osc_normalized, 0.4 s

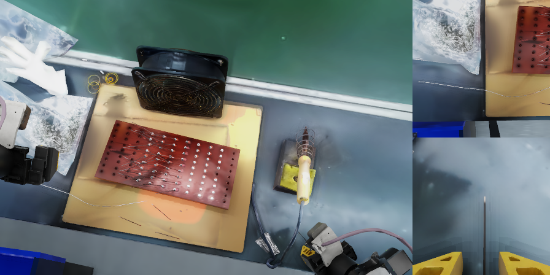R 238 -320 14, 44 55 -71, 77 -63 -1, 22. L 276 276 307, 44 0 -90, 0 -100 -1, 94. Camera 95 -97 1102, 32 6 -95, 17 -99 0

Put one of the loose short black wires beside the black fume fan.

[0.003, -0.001, -0.022, -0.006, -0.001, 0.002, 0.56, 0.000, 0.000, 0.000, 0.000, 0.000, 0.000, -1.00]
